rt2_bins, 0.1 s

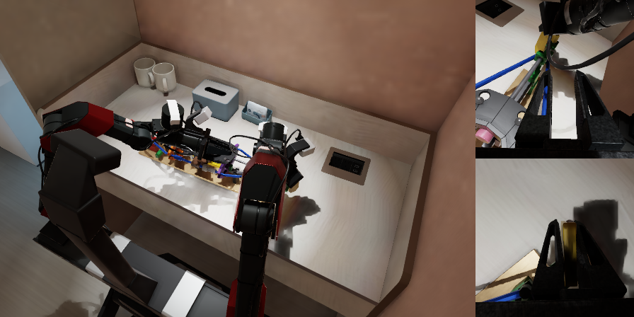R 417 -260 107, 57 -31 -76, -52 -85 -4, 10. L 330 -82 193, 39 -89 -23, -84 -44 32, 17. Camera -192 -428 854, 57 35 -74, 52 -85 0

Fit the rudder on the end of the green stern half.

0 127 127 128 129 128 113 255 128 128 128 128 128 128 212
